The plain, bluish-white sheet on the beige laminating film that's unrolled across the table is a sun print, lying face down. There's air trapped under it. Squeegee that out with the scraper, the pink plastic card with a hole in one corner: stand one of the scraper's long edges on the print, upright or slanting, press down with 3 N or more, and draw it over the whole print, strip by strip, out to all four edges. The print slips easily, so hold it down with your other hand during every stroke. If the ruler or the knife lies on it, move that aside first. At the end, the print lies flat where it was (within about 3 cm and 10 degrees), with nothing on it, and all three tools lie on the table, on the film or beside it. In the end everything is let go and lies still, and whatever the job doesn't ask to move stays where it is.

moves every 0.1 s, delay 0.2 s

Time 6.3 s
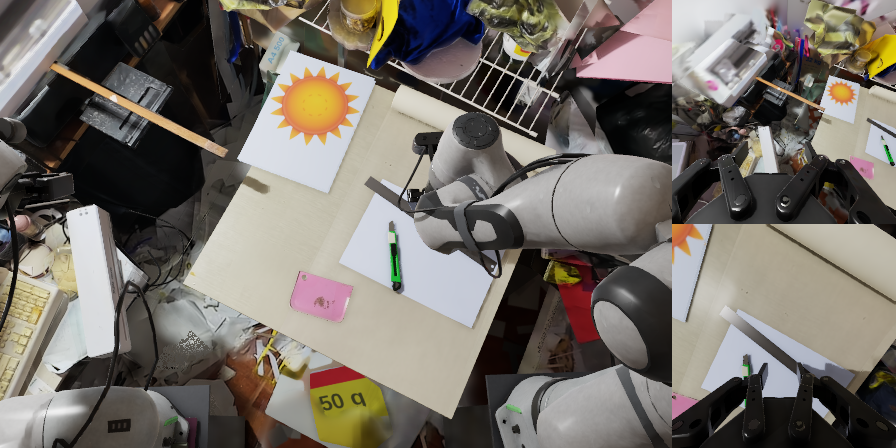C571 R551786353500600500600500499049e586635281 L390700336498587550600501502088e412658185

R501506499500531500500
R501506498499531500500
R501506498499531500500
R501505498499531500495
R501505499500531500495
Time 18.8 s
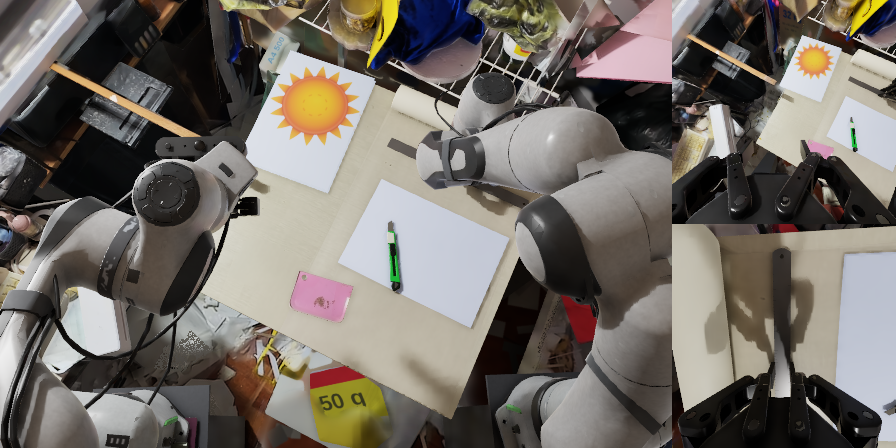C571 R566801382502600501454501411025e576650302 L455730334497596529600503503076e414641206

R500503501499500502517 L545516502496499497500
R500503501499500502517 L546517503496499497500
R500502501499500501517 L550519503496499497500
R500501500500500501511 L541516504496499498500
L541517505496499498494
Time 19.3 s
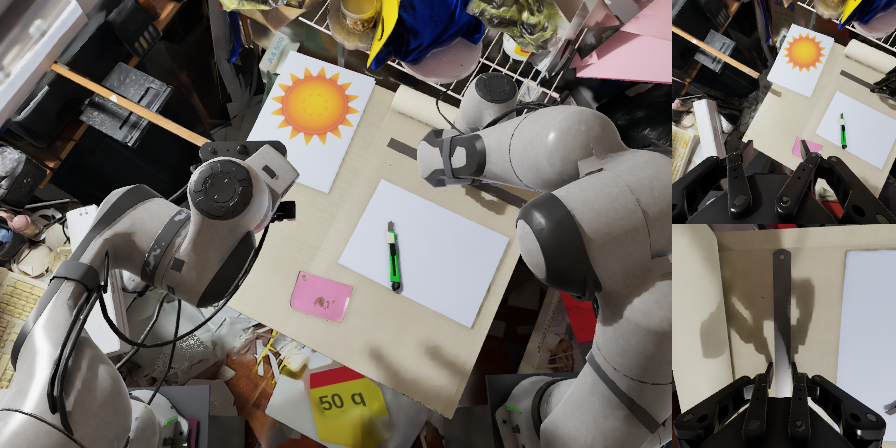C571 R566802382500600500455500411040e576650303 L469737333498597524600502503076e417636217

R499499499 L542518506496498498494
R499499498 L547520506496498499500
R499499498 L539516506497499499500
L541517507497499499500
L542519507496499499500
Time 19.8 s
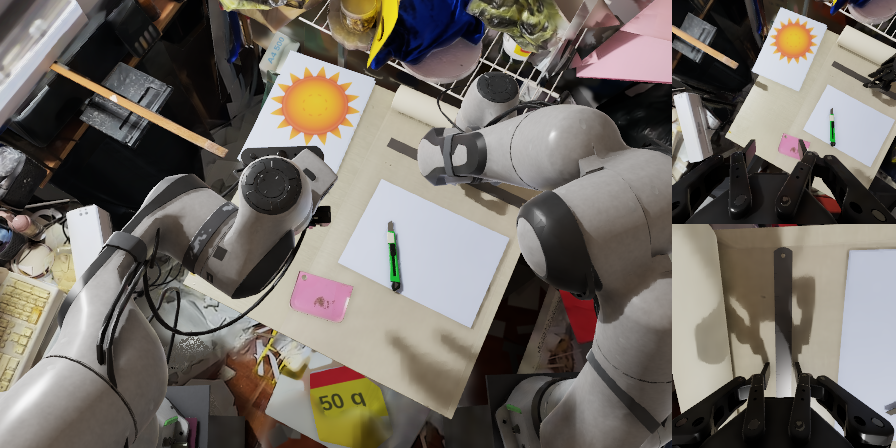C571 R566802382500600500455500411042e576650304 L483744332498598519600501504070e421633229

L546521507496499499500
L540517506497499498500
R500493499 L542519506496499497500
R500487499 L544521506496499497500
R500480499 L548524505495499497500
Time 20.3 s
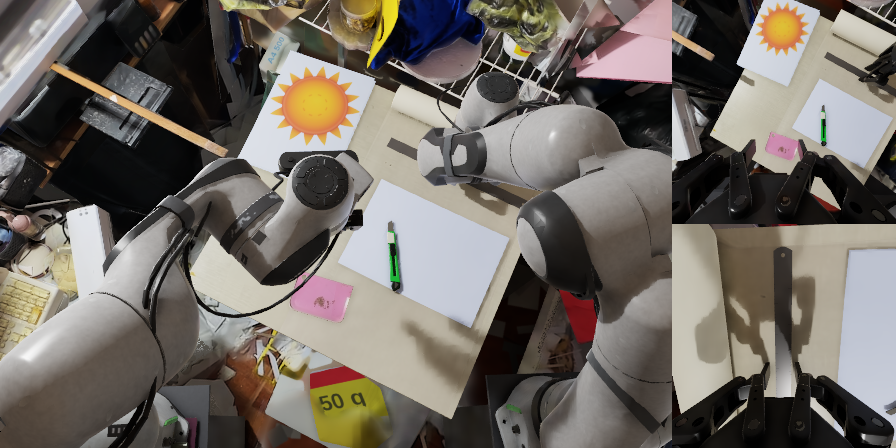C571 R566802382500600500455500411042e576650303 L494751332497599515600502504070e423631246

R500480498 L542519504495499497500
R501471497 L544521504494499496494
R502465494 L544523504494498497494
R504458492 L547527503494498497500
R505463491498500498500 L540522500495498498500
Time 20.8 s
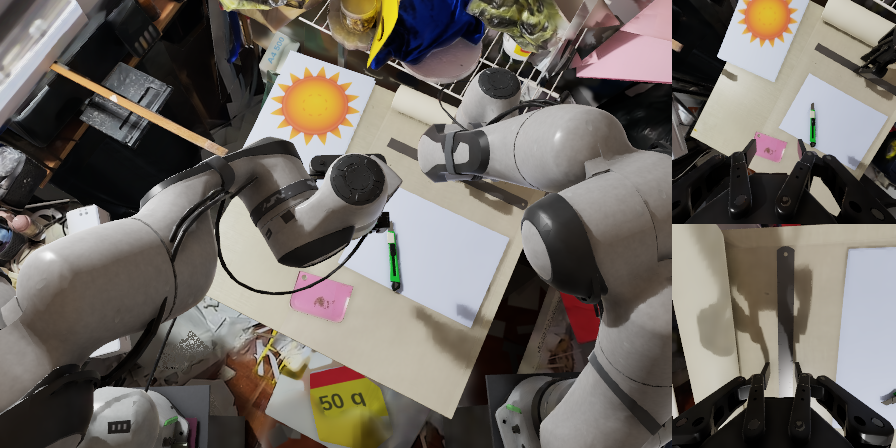C571 R564797384498600502455501411042e578648301 L506758334498599512600501504063e423634267

R506462490498501497500 L538526499494499499500
R506461489498501497500 L537528501495499501500
R506461489498501497500 L537530502495499501500
R506466490498501498500 L533525502496499501500
R506475490498501498500 L527525503497499501500
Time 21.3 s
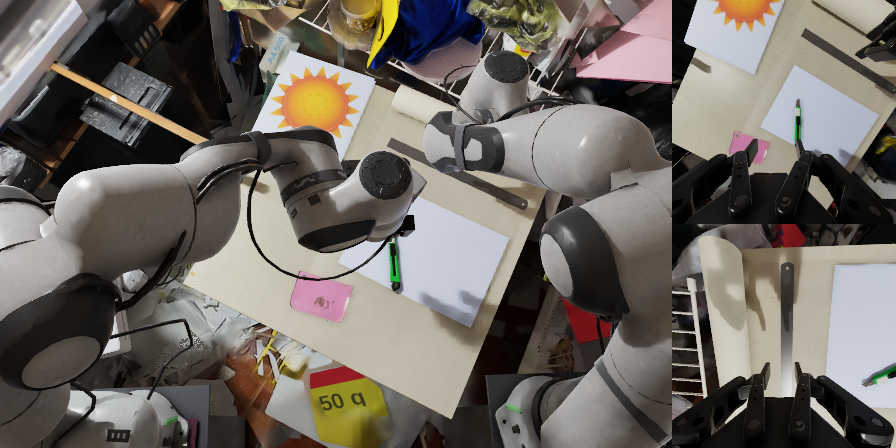C571 R564785385498600502456501410042e580643295 L519768333501600506600499505064e425641285

R507485490498502498500 L520523504498499502500
R507491490498502497500 L516521505498499502500
R507494490498501497500 L514518505
R506494491498501497500 L512515505
R506494492498501497500 L511512505
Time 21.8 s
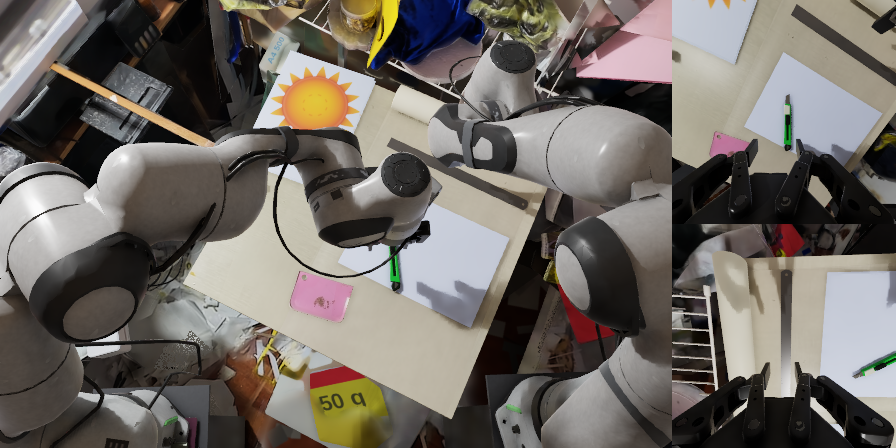C571 R564781384498600502455501410042e582641292 L526777332502600500600498505064e429649295

R505494493 L510509505501499502500
R503495495 L509508505
R501496497 L509507505
R500498499 L508507505501499502500
R500500500 L507505505
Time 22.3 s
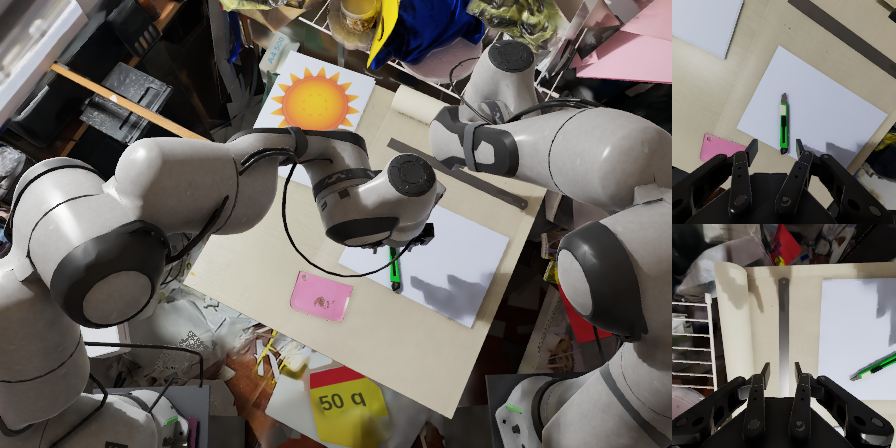C571 R565779382500600500455500411042e582640290 L528781332502600499600499506064e432652298

L506503505
R500502501 L504501505
R500501501 L503499505
R500501502 L503498505
R500501502 L503498505502500502500
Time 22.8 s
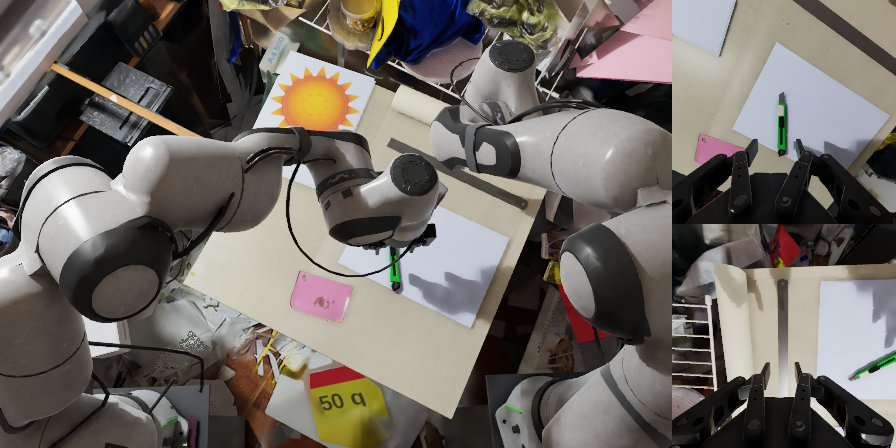C571 R566779382500600500455500411042e583640290 L529783332502600498600498506064e433654299

R500501502 L503498504
R500501502 L502499502
R500501502
R500501502
R500501502
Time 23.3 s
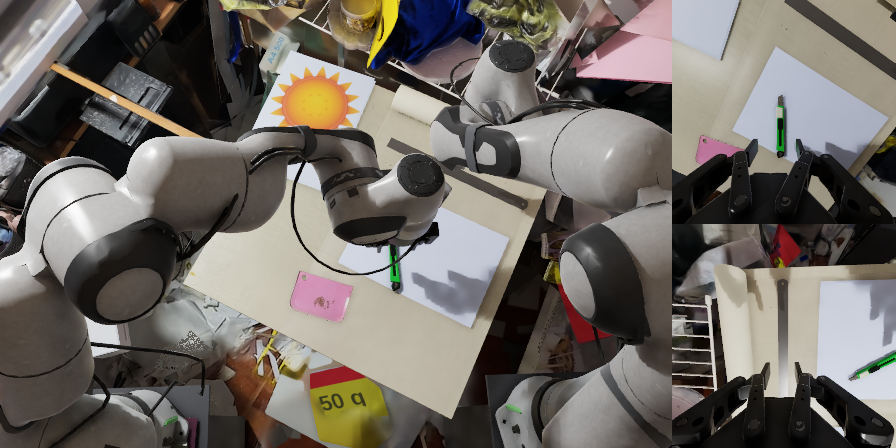C571 R566779382500600500455500411042e583640290 L530782333500600500600500506064e434654299

R500501502
R500501502
R500501502
R500501502
R500501502 L500514500500500500479
R500501502 L500525500500500500479
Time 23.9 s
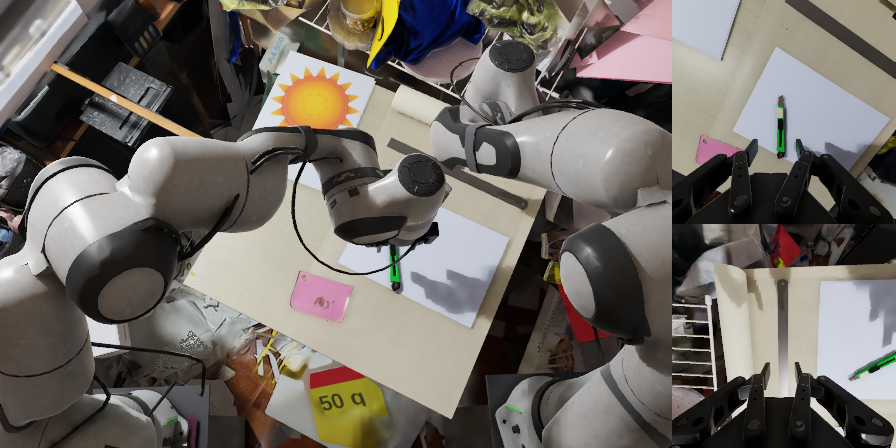C571 R566779382500600500455500411042e583640290 L530783333500600499600500506064e434655299

R500501502 L501527499500500499482
R500501502 L505529499500500498493
L507526499
L508523500
L508519501
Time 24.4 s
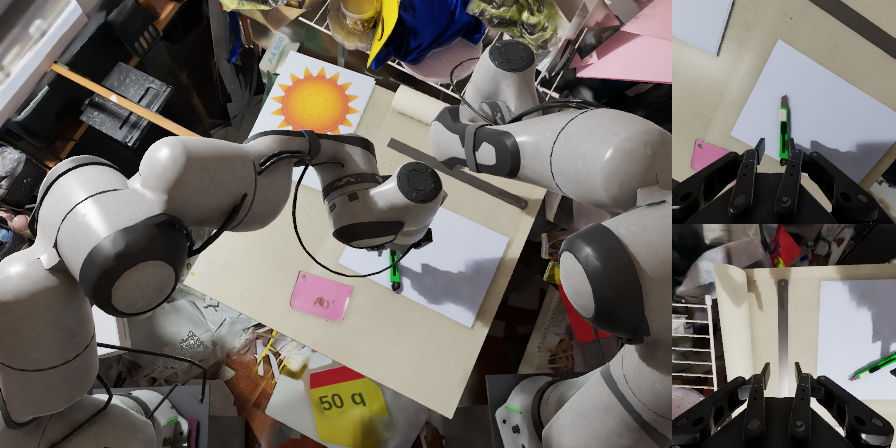C571 R565779382501600500455500411042e583640290 L528791333498600499600503506042e436658301

L508516501
L507510501500500497500
L507509501500500497500
L507508501501500497500
L507509501501500497500
